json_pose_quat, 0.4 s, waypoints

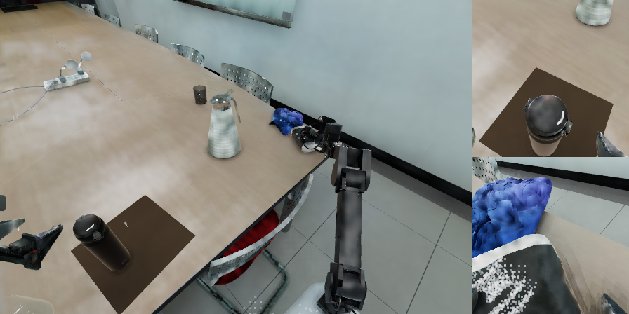R 482 -830 38, 77 -52 -38, -64 -69 -34, 86. L 448 166 311, 57 -65 -51, -75 -67 2, 86. Camera 43 -5 696, 57 -45 -69, -62 -78 0
{"right": {"position": [0.482, -0.830, 0.038], "rotation": [0.061, 0.734, -0.389, 0.554], "gripper": 0.086}, "left": {"position": [0.448, 0.166, 0.311], "rotation": [0.208, 0.796, -0.352, 0.447], "gripper": 0.086}}

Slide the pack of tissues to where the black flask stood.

{"right": {"position": [0.462, -0.753, 0.028], "rotation": [0.010, 0.785, -0.328, 0.526], "gripper": 0.087}, "left": {"position": [0.448, 0.166, 0.310], "rotation": [0.208, 0.795, -0.352, 0.448], "gripper": 0.087}}
